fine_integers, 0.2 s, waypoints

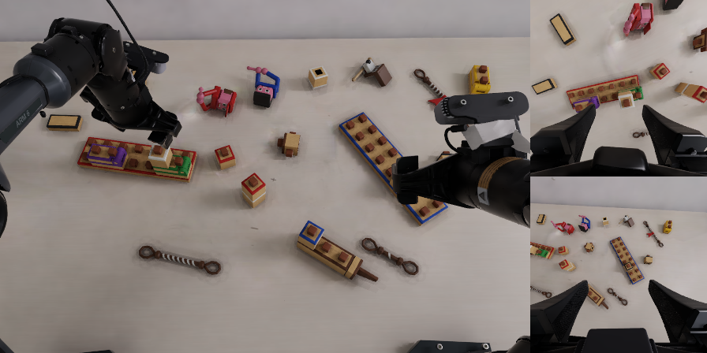R 242 -221 249, 59 4 -80, 7 -100 0, 100. L 389 202 130, 12 -3 -99, -42 -91 -3, 78. Camera -4 8 698, 47 -1 -88, -2 -100 0
24205,-22073,24857,-29653,-1027,-9761,9960,38926,20218,13049,30609,-6745,1966,7840

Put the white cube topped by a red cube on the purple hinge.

24198,-22061,24856,-29642,-1026,-9762,9960,36695,12757,13451,29424,-9683,2308,7958
